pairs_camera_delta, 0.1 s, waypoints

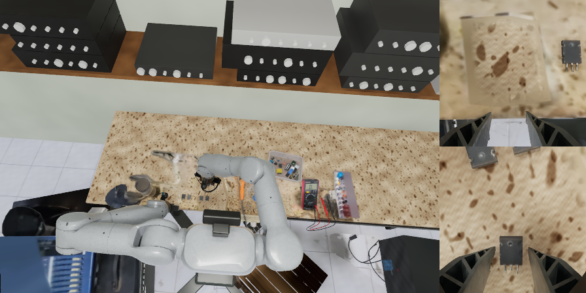R -65 208 1376, -3 47 88, -94 -31 13, 28. L -272 318 1282, 0 15 99, 100 7 -1, 28. Camera 1324, 2 -47 -88

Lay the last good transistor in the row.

R: position x=+0 y=+0 z=+1 rotation rx=+0.1 ry=+0.0 rz=-0.2 grip=-14 | L: position x=+0 y=+0 z=+0 rotation rx=-0.1 ry=+0.2 rz=+0.1 grip=+1
